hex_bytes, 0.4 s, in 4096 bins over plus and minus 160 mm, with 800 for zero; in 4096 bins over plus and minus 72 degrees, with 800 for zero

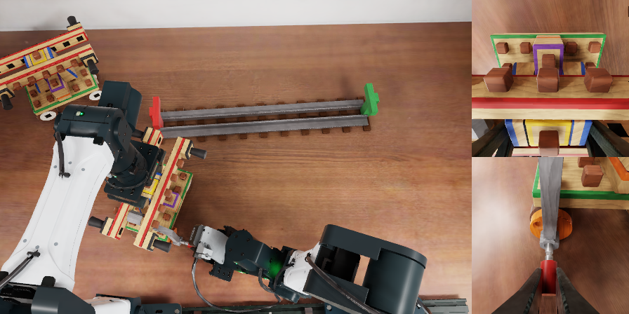R -90 861 117, -82 52 25, 30 0 95, 14. L -171 715 211, 13 99 -4, 31 0 95, 64. Camera 898, -1 94 35, 100 1 0

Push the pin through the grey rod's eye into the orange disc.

81079E7F9800800800FFF800800800800800800C1B
